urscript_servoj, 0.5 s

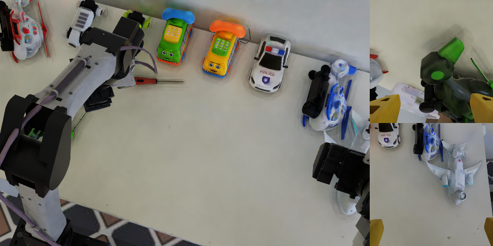R joints -14 76 98 -84 -6 -10, 272 -274 325, 48 0 -88, -2 -100 -2, 94. L joints -5 113 83 -67 -30 45, 346 286 89, -6 52 -85, -79 -55 -28, 63. Camera 42 -46 1061, 28 9 -95, 29 -96 0
servoj([-0.2373, 1.3299, 1.7133, -1.4633, -0.1117, -0.1744]) # right
rq_move(0) # right
servoj([-0.0853, 1.9701, 1.4441, -1.1637, -0.5308, 0.7799]) # left
rq_move(83) # left

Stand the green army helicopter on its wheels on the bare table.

servoj([-0.0643, 1.9813, 1.3807, -1.0748, -0.5373, 0.8086]) # left
rq_move(85) # left
